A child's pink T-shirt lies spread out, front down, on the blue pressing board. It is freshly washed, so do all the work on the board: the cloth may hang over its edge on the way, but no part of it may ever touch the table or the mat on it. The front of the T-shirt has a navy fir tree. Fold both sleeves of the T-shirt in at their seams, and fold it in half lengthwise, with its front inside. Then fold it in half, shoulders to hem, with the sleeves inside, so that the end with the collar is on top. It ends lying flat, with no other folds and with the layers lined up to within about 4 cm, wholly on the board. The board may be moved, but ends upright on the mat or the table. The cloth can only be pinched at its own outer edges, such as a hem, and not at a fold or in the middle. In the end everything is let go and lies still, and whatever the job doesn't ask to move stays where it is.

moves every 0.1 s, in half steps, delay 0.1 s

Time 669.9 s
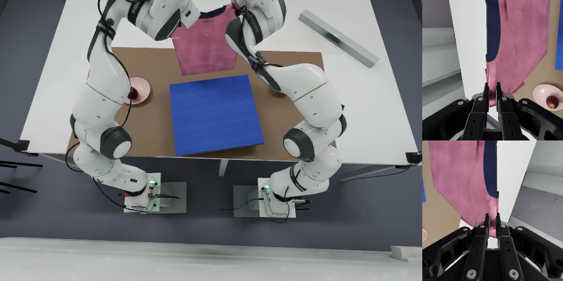C570 R522654453489572569475431568012e585660316 L464653444491575566498566425012e407660316

L495502496
R502504501 L494502498
R502504501 L496502499
R500504500
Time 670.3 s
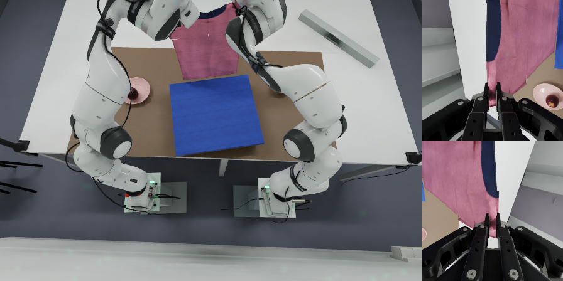C570 R522653453490572569476431568012e585660316 L464653444491575565497565424012e407660316

R500504500
R498504499
hold
hold
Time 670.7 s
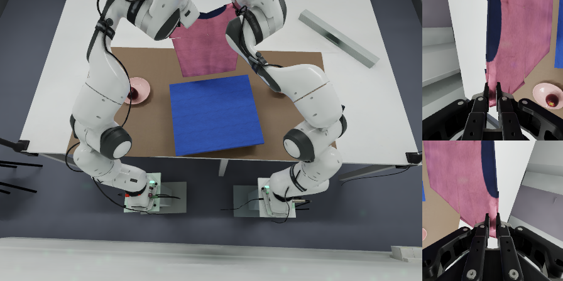C570 R522653453490572569476431568012e585660316 L464653444490575565497565424012e407660316

hold
hold
hold
hold
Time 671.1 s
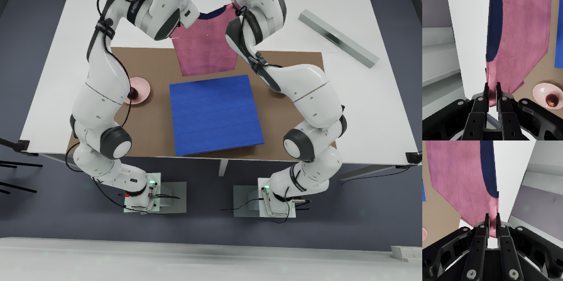C570 R522653453490572569476431568012e585660316 L464653444490575565497565424012e407660316

hold
hold
hold
hold
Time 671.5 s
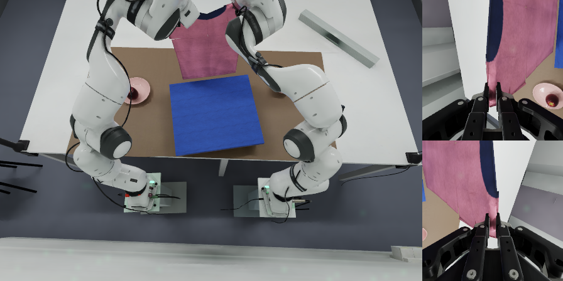C570 R522653453490572569476431568012e585660316 L464653444490575565497565424012e407660316

hold
hold
hold
hold
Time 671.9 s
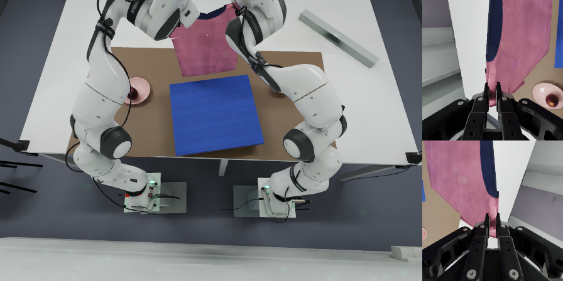C570 R522653453490572569476431568012e585660316 L464653444490575565497565424012e407660316

hold
hold
hold
hold
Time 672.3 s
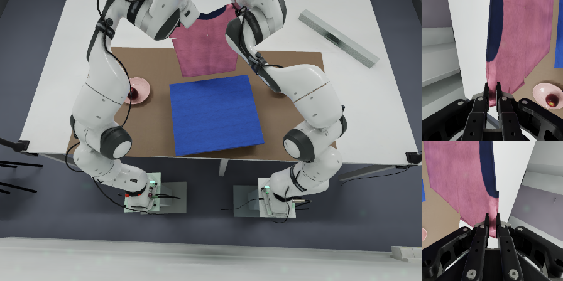C570 R522653453490572569476431568012e585660315 L464653444490575565497565424012e407660316

R501526493496500499490 L502526491
R502552486493498499490 L503552484497502500490
R506570471491498498490 L505572470
R511578457489498498490 L505582454496502499490
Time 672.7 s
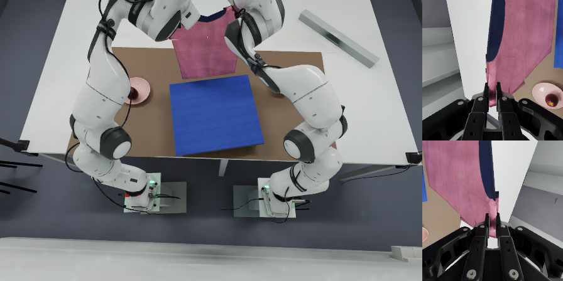C570 R521657452491573568474432569012e585660314 L464656444490576564496564424012e407659315

R518574439483498498490 L502580436494500498490
R520566428479498497490 L498574422493498496490
R520556419479498497490 L498568416494498495490
R519554416479496497490 L498564414494498495490
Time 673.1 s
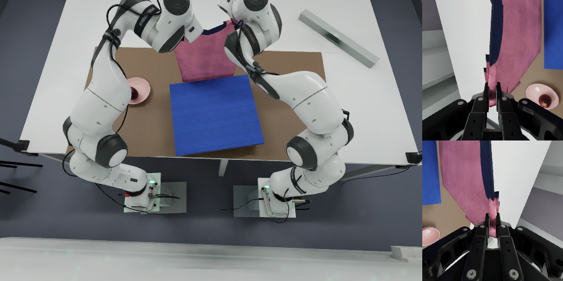C570 R522668446492578563474438574012e586657307 L467666437490578561493561421012e405657307

R519554413477494496490 L498562414492498493490
R520552412477494496490 L501562413492498493490
R520552412477494496490 L505562415494498492490
R519550413477492496490 L508562414494498492490
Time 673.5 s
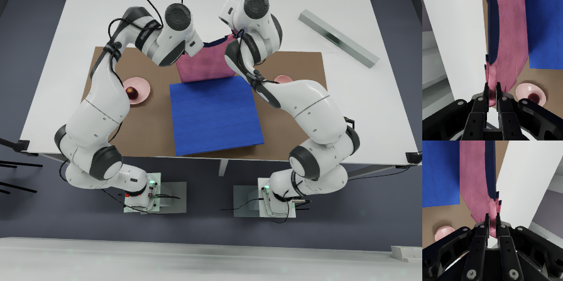C570 R524676435493583555474446580012e587656299 L467674426490581558492557418012e403656297

R516550414477492496490 L509564413494498492490
R515550412477492496490 L509564413494498492490
R513550414480492496490 L508564414495498493490
R511550414483490498490 L508564417497498492490
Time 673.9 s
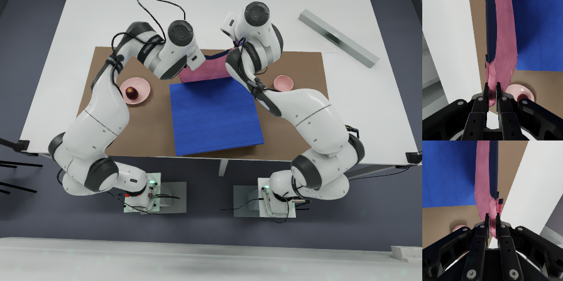C570 R527684424495589546472454585012e587655291 L469682415490584554492553416012e401656289

R508552414486490498490 L508566417498498493490
R508552414487490500490 L508566417498498493490
R506552413487490500490 L508566417498498493490
R503550413489490501490 L508566417499498492490
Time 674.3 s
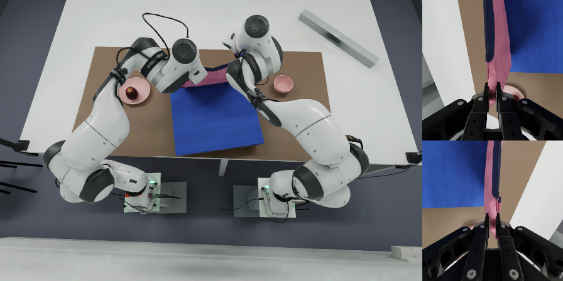C570 R529693413497592540471461587012e588655283 L470690404489585552491551415012e399656282

R502550418489490501490 L507566419498498490490
R501550419490488502490 L505568417498498490490
R500550421490488502490 L504568419498500490490
R498548422492488503490 L504566419499500492490
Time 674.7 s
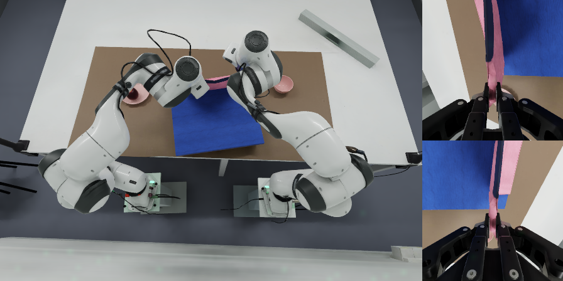C570 R531702402499594535470466589012e589655274 L472699394490586551490550414012e396657275

R497548421492488503490 L504566419499498492490
R496548422492488503490 L505566420499498492490
R496548422493488505490 L505568420499498492490
R496548425496488505490 L506568423499498492490
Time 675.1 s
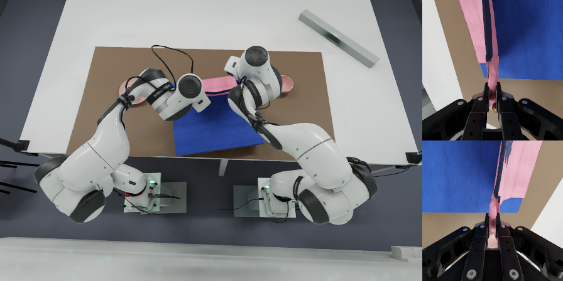C570 R533711392499595531469471590012e591657266 L474708384490586549489548413012e393659269

R495548427498488506490 L506570423499498492490
R495548427500488506490 L504570425501498490490
R493548425500488506490 L504570425502500491490
R494548424500488506490 L502570425502500491490
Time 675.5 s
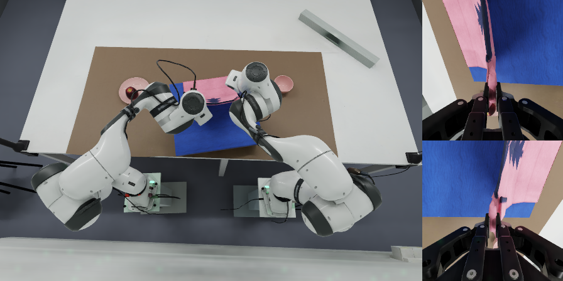C570 R535721383499596529468472591012e593659258 L475718374490587549488548413012e391661264

R494548424500488506490 L502570425502498491490
R493548425500488506490 L502568425502498491490
R493548428500488506490 L502568428501498490490
R490546428500488506490 L502566428501498490490
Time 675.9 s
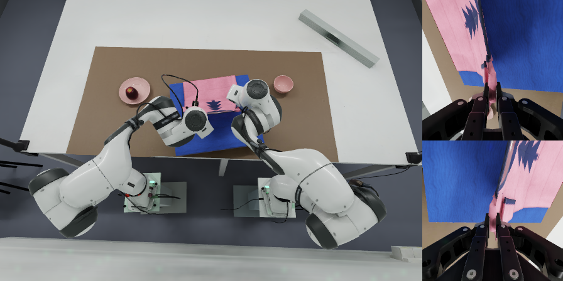C570 R537731373499596529466473590012e597663250 L477728365490587549486548413012e388663260

R490544428502490504490 L502564430501498490490
R489542430502490504490 L501564432502498491490
R489542430503490505490 L501564432502498491490
R486542430503492505490 L501564432502498491490
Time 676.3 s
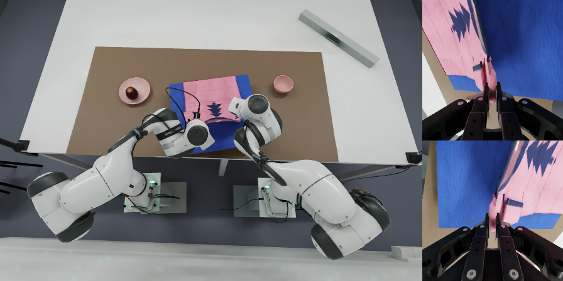C570 R538740364499596528464473589012e601666243 L478737356490587549485547413012e386664257

R488538431503492505490 L501560435501498490490
R485534434503494505490 L500556439501498490490
R482516450503494505490 L498540456501498490490
R483510456503494505490 L496536462501498490490
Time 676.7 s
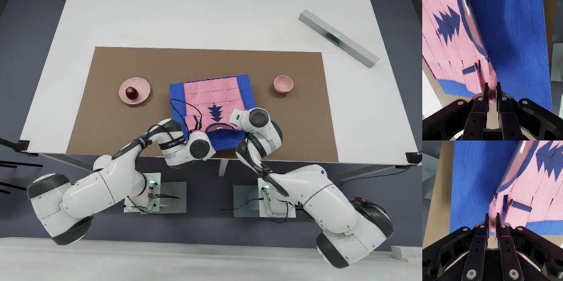C570 R540748356499596529463473589012e606671238 L479746347490587549484547413012e385665255

R480506459500494506490 L497532466501496490490
R479506460500494506490 L497532466501496490490
R476500466500494506490 L496524470501496490490
R475496471500494506490 L497522473501496490490
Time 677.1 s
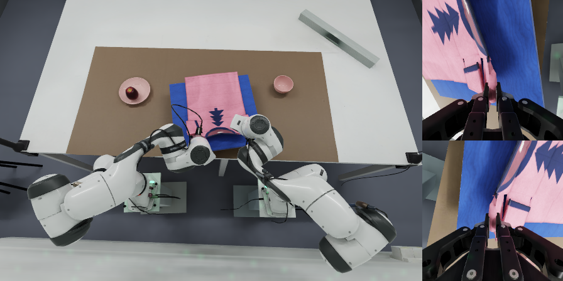C570 R541752352499596529463473589012e608673235 L480750344490586549484547413012e384665255

R474494472500494506490 L497520476501496490490
R474494472500494506490 L497520476501496490490
R474494472500492506490 L497520476501498490490
R474494472502492504490 L497520476501498490490
